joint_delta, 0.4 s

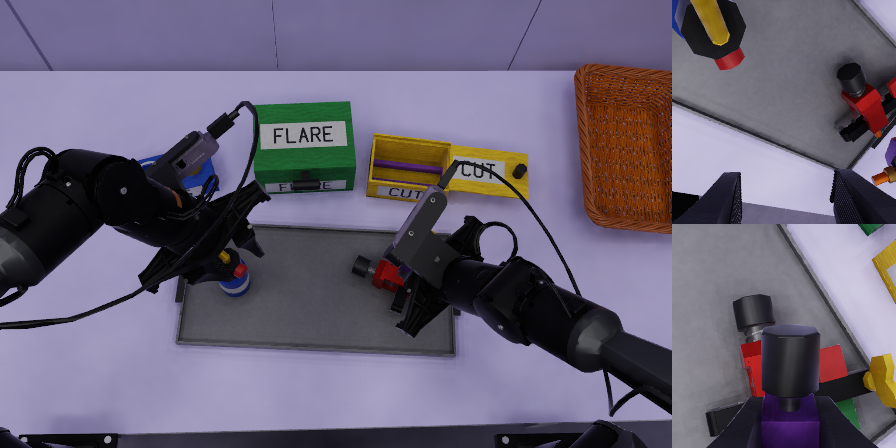R joints 36 77 -32 -9 18 -16, 249 -137 116, 41 30 -86, 81 -56 19, 22. L joints -30 85 -62 -23 59 -56, 231 83 202, -2 -41 -91, 54 -77 34, 40. Camera -4 -6 855, 39 -4 -92, -1 -100 4

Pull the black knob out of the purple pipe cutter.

R486473512578476385478 L442626393445480368499
